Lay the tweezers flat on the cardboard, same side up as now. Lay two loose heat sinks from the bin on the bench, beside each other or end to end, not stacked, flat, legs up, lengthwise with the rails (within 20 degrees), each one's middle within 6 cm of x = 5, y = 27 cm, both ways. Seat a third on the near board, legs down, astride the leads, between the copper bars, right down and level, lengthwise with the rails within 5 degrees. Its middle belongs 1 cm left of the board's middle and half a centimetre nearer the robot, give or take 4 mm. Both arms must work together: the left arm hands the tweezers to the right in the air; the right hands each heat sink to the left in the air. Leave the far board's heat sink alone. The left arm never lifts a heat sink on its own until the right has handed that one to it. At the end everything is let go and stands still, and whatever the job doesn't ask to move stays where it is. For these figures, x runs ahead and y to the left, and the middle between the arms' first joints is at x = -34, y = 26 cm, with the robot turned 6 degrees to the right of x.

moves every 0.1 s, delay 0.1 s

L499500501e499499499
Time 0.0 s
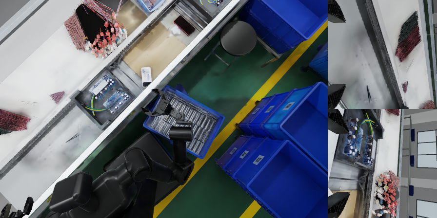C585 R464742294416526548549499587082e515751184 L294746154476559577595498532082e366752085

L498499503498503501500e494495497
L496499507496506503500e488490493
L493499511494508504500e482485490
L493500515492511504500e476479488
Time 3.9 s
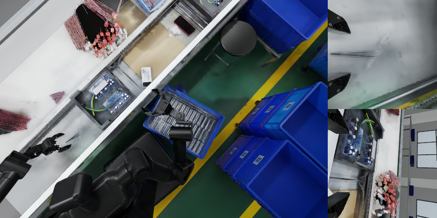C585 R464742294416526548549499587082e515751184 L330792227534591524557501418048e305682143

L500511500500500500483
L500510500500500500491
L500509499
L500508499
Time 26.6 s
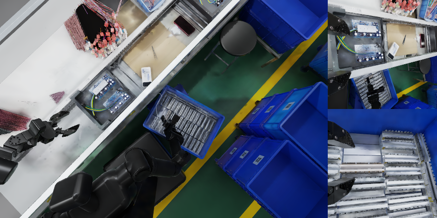C585 R501885268488588546582535454036e514754194 L387707261546577544565504424041e337637155

R501505501
R500505501
R500505501
R500505501
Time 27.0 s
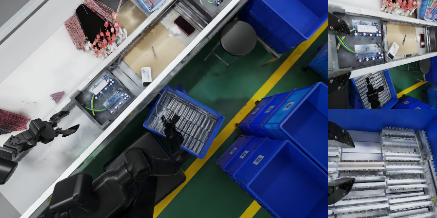C585 R502887268488588545582535454036e513756196 L387707261546577544565504424041e337637155

R497503502
R494501502
R494500501
R492500501e502499504
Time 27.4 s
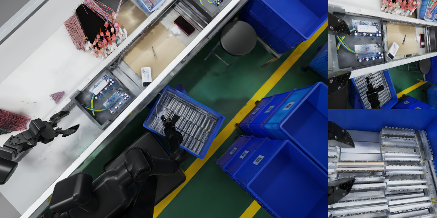C585 R501888269489588546582534454036e512757197 L387707261546577544565504424041e337637155

R492501502e502499505
R492501501
R493501500
R495497499498500497500
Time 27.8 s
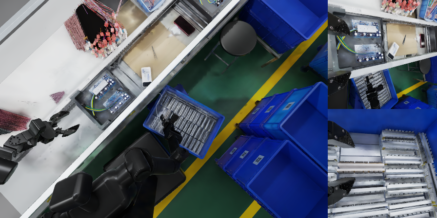C585 R499888270489588546582534454036e512757198 L387707261546577544565504424041e337637155

R496492499497500495500
R497492500496499494500
R501496500495499492500
R501497502496499491500
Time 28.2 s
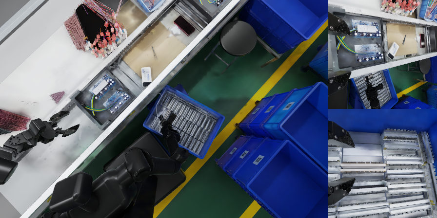C585 R499886269497591541584525452036e513756197 L387707261546577544565504424041e337637155

R499497501496499492500
R498497502496500492500
R499497502495500492500
R498497502495499492500
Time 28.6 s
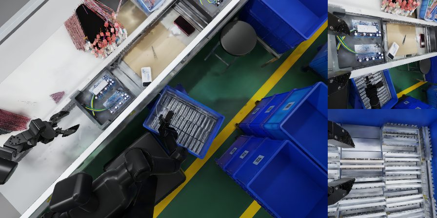C585 R500885269509594534586510451036e513756198 L387707261546577544565504424041e337637155

R500497503496499492500
R498498502498499496500
R497499502
hold
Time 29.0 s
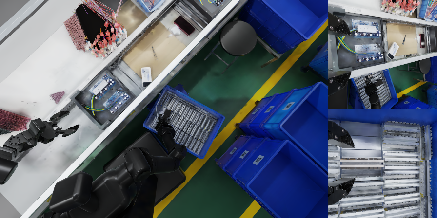C585 R500885269516594530587501451036e512757201 L387707261546577544565504424041e337637155

hold
R500506501
R501511501
R502514501500501499500
R501515500
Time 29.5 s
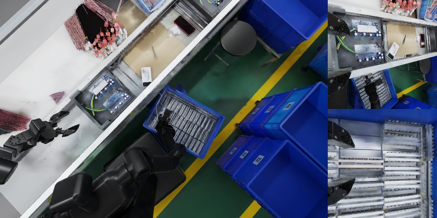C585 R500887270517594530587500451036e510759202 L387707261546577544565504424041e337637155

R499509499
R498508500
R497510501
R496510501
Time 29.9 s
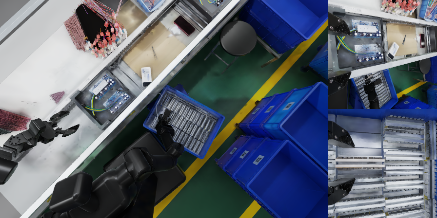C585 R500891270518594530587500450036e507761204 L387707261546577544565504424041e337637155

R498505500500501500463
R499501500500501500463
R499500500500500501472
R499501500500500501472
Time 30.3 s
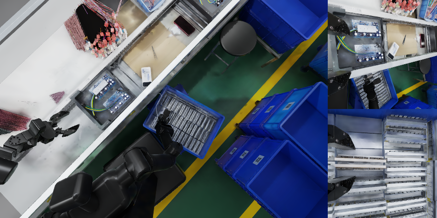C585 R500893270518594530587499450028e505762205 L387707261546577544565504424041e337637155

R499501499500500500472
R500494499
R500488499
R501491500
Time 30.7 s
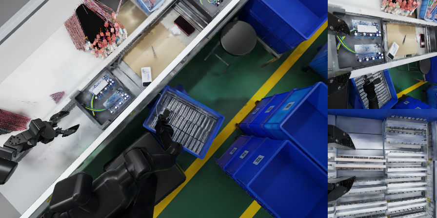C585 R499892270517594529587500450028e506762204 L387707261546577544565504424041e337637155

R502490502
R501487502
R502488502
R502488502
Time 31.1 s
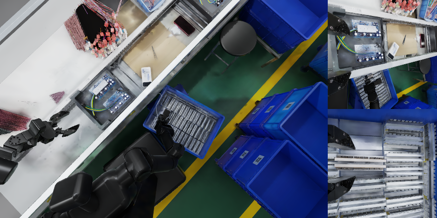C585 R499888270517594529587500450028e509759202 L387707261546577544565504424041e337637155

R502486501
R501488502
R501494502
R501498501
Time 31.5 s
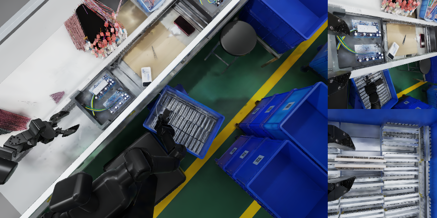C585 R499884270517594530587500450028e512758201 L387707261546577544565504424041e337637155

R502499501
R502499501
R502499501
hold
hold
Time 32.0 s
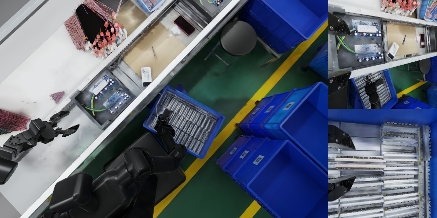C585 R499883270517594530587500450028e512757200 L387707261546577544565504424041e337637155

hold
R501499500500500501490e503498500
R504495498498499504490e510492500
R508488496497497509490e520483499
R509478495497495513490e528474499
R505467493496493516490e534466500
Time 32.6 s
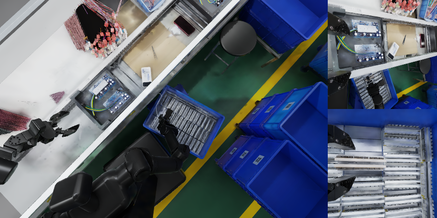C585 R500880269506596527588508452028e518752201 L387707261546577544565504424041e337637155

R493454491495491520490e536458503
R478440489495488525490e535452507
R462426483493486529490e533447512
R448412474490485531490e528445517
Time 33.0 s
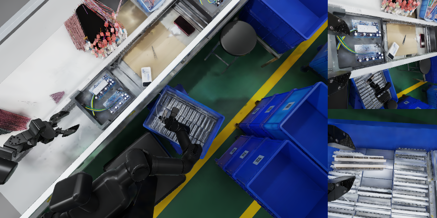C585 R492859264469594518586535463028e531735203 L387707261546577544565504424041e337637155

R435399464488483533490e522445522
R429389452485483535490e516447526
R431383443481484536490e509452529
R439381440479485534490e504459530
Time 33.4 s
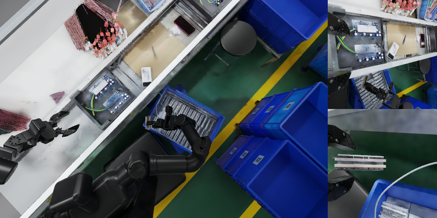C585 R463814248425566490565569470028e540714213 L387707261546577544565504424041e337637155

R451384444477486531490e500466529
R463393452477488527490e497474528
R475411463479491522490e496481523
R485433474483494516490e496487517
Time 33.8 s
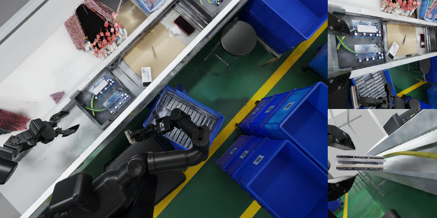C585 R444768228410520461538580454028e540701224 L387707261546577544565504424041e337637155

R493460486490496509490e497493510
R498485495496498503490e499497503
R500496499
hold
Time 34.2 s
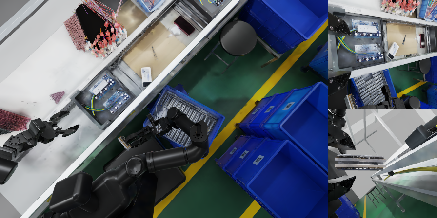C585 R441754222411504455531578446028e539698229 L387707261546577544565504424041e337637155

hold
hold
R497497501503498501490e499502503
R488493503510490504490e494506517
R475485505520480508490e486510537
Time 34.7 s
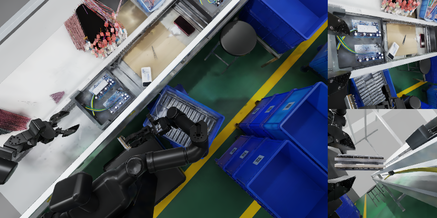C585 R440753223412505452532580449028e538698231 L387707261546577544565504424041e337637155

R465477506530472511490e477509551
R461471506539467513490e467503558
R459465505545465515490e459494560
R459462504548466517490e453483556
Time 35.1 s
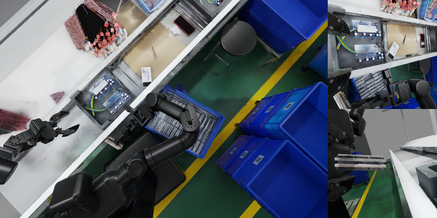C585 R426745224437523426530595505028e527700251 L387707261546577544565504424041e337637155

R461461502549469518490e451473547
R465462500546473517490e453467536
R472464498540477515490e459464525
R479471497531483512490e469469515
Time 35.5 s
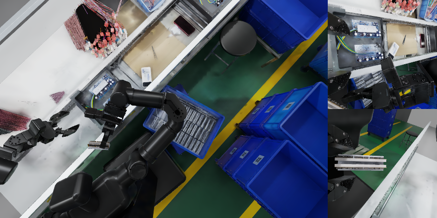C585 R411731225459561432494572569028e509690269 L387707261546577544565504424041e337637155

R487481498519490508490e482480506
R494491500508496504490e494492502
R498498501
hold
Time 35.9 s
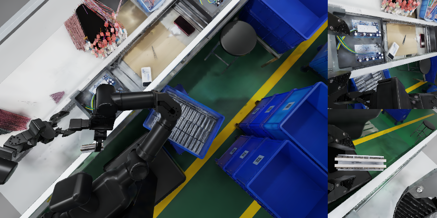C585 R407724224461572443478553582028e501683272 L387707261546577544565504424041e337637155

hold
R498499501
R498499501
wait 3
L502501498499501500500e500500500
L505505492496504499500e500501504
L508510485492508499500e501502508
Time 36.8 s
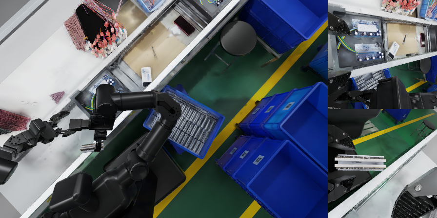C585 R407724224461572443478553582028e501683272 L387708260547577542563503423041e337638155

L510515478488512498500e501504513
L511516473486514498500e502505516
L509515468483515498500e502506517
L507512465481515497500e503507519
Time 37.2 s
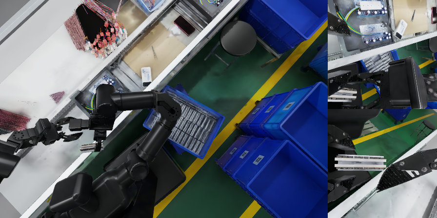C585 R407724224461572443478552582028e501682272 L391713249555582517548486413041e338639160

L504509465481515497500e503507519
L501505465481514497500e503507517
L499502469483511498500e503507516
L498500475485509499500e502506513
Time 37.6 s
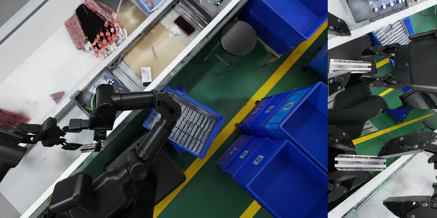C585 R407724224461572443478552582028e501682272 L393715233559579482528459413041e339642167

L498498481488507499500e502505511
L499499490493504499500e501503507
L499500497e500502502
hold
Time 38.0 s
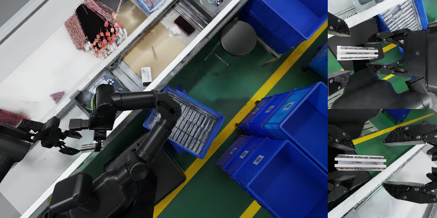C585 R407724224461572443478552582028e501682272 L392715226558574466520447418041e340643171

hold
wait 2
L504508497e498501499
L510522490e494503499
L512525485e493504498
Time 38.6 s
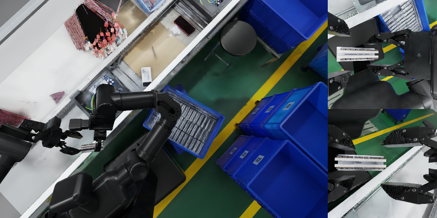C585 R407724224461572443478552582028e501682272 L393717226558575467520447417041e340644171

L507513490e496502498
L502502497
hold
hold
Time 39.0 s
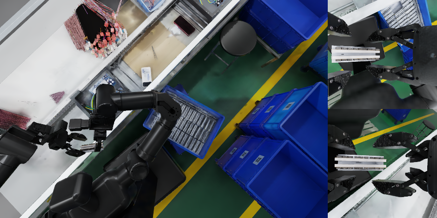C585 R407724224461572443478552582028e501682272 L395722223558574466520447418041e338645171

hold
L500500499500500500460
L500500499500500500460
L501500499500500500468
L500500500500500500473
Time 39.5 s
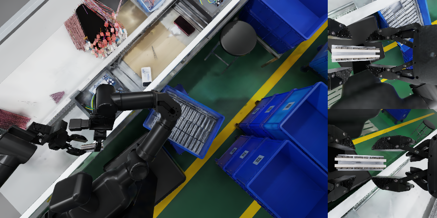C585 R407724224461572443478552582028e501682272 L395722223558574466520447418028e338645171

L500500500500500500473
L500500500500500500473
R500500500500500500514
R500500500500500500509
R500500500500500500507
hold
